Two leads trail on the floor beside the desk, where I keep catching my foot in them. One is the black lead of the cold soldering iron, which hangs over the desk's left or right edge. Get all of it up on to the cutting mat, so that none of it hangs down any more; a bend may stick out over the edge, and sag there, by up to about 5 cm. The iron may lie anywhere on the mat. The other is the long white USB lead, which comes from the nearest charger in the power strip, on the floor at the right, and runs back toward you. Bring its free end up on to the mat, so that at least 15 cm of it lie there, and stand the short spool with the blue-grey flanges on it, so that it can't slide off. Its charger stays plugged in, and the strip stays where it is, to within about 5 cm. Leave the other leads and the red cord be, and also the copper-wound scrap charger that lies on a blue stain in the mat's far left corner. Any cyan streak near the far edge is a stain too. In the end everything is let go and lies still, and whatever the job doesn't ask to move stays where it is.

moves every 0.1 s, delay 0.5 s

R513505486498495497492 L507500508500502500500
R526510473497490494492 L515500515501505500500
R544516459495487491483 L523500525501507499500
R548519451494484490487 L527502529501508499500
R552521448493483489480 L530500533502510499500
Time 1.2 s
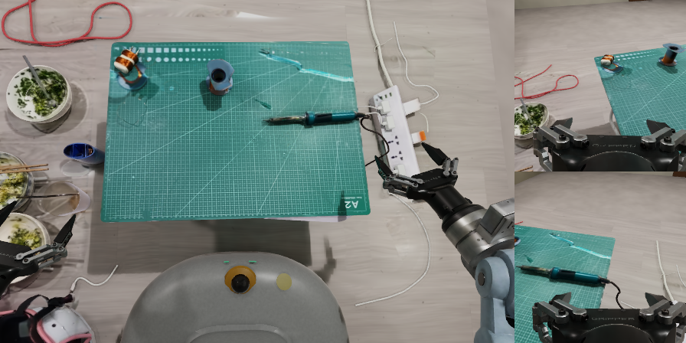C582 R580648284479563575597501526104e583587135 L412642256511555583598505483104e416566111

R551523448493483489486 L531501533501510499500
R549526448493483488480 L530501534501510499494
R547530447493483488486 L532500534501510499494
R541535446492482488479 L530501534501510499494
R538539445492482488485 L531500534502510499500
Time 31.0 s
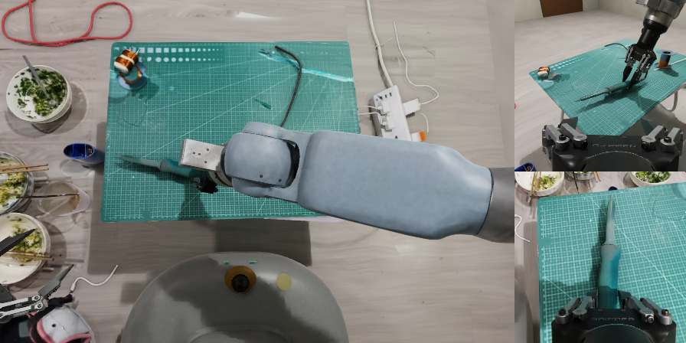C582 R475671269462592508521501598029e586560245 L422637240552549570579503439090e382536122

hold
R500501499500500500540
R500501499500500500540
R504483500500500500538e504480509
R508465500500500500519e512468512
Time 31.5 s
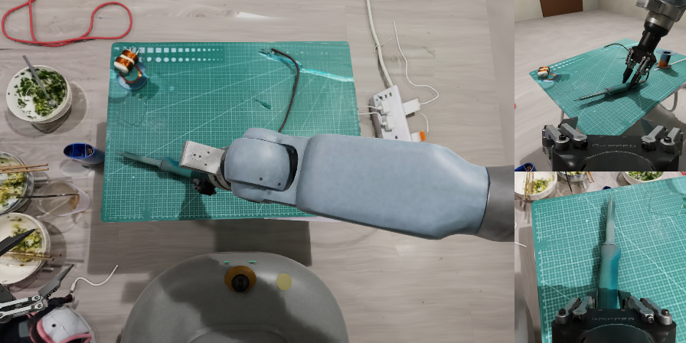C582 R475673269462592508522500598029e585559246 L422637240552549570579503439090e382536122

R521454506502500500505
R532455504501501501500
R547461506501503503500
R556464508501503504500e552456481
R563469508501504503500e552454475
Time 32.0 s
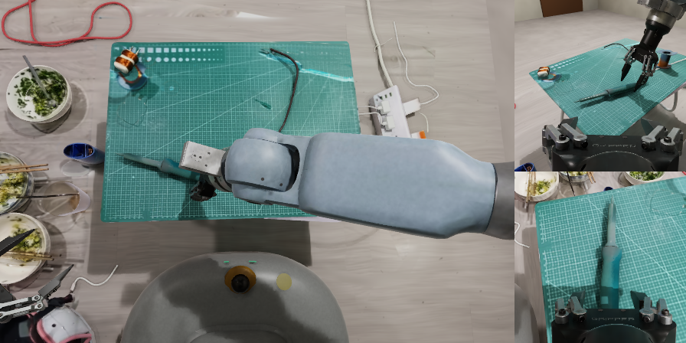C582 R476666269462592508522501597070e589553246 L422637240552549570579503439090e382536122

R563469508501503503500
R562470507501503503500
R563470509501504503500
R559471508501504503500
R557473509501504503500
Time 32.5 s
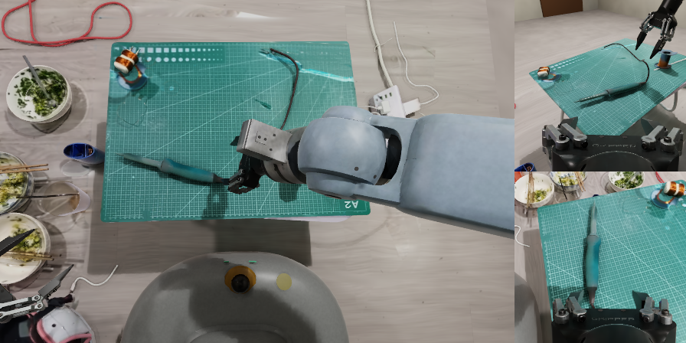C582 R501647273458590512527500596071e610535239 L422637240552549570579503439090e382536122

R543479506500503502500
R532485506500503501500
R515492503
R507498502
hold
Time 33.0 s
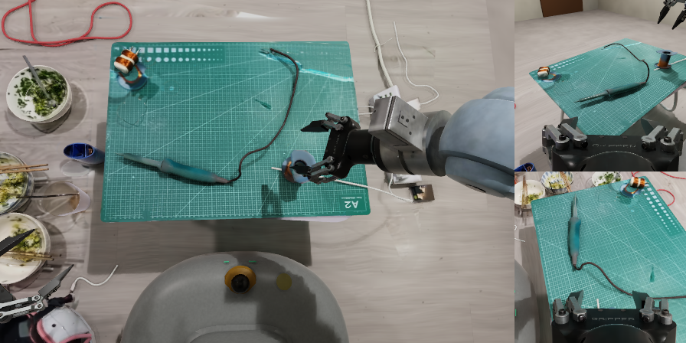C582 R531633277454587516532500595071e630521220 L422637240552549570579503439090e382536122

hold
hold
hold
hold
hold
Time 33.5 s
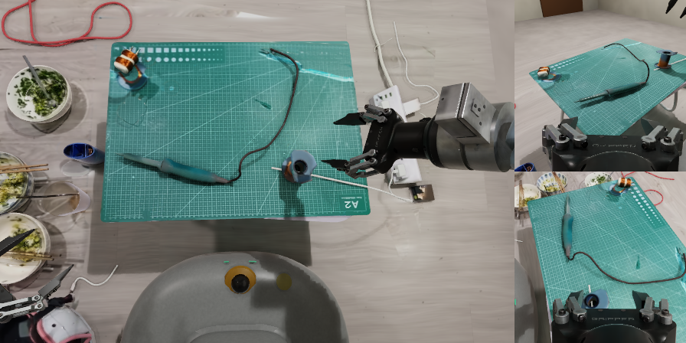C582 R539629278453587517535500594071e634518211 L422637240552549570579503439090e382536122

hold
hold
hold
hold
hold
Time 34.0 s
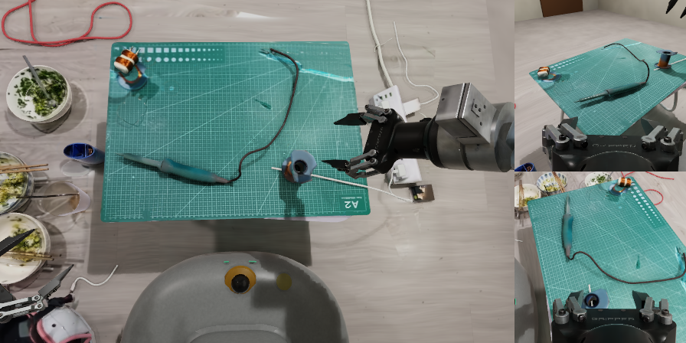C582 R539629278453587517535500594071e634518211 L422637240552549570579503439090e382536122

hold
hold
hold
hold
hold
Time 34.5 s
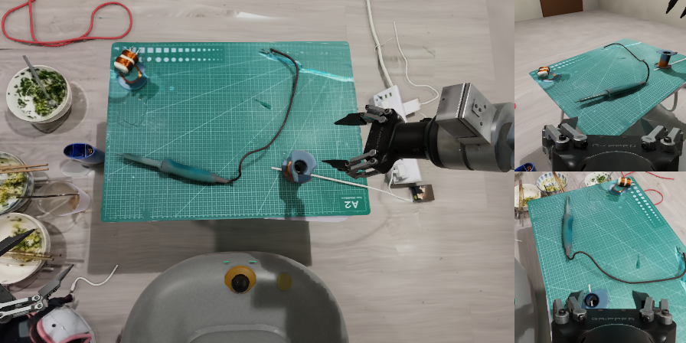C582 R539629278453587517535500594071e634518211 L422637240552549570579503439090e382536122

done
